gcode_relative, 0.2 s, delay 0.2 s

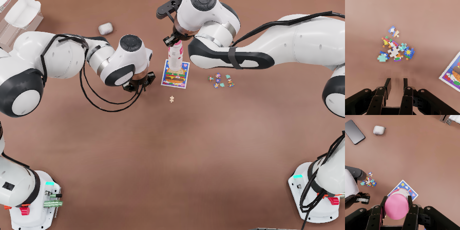R 490 -20 245, 28 20 -94, 58 -81 0, 41. L 393 129 36, 0 1 -100, 37 -93 -1, 24. Camera -187 17 1302, 34 -1 -94, -3 -100 0

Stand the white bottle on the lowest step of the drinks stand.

T1 G91 G1 X-1.2 Y-22.7 Z4.6 A-1.5 B2.6 C-7.5 S1.3
T2 G91 G1 X0.0 Y0.0 Z0.0 A0.0 B0.0 C0.0 S23.9
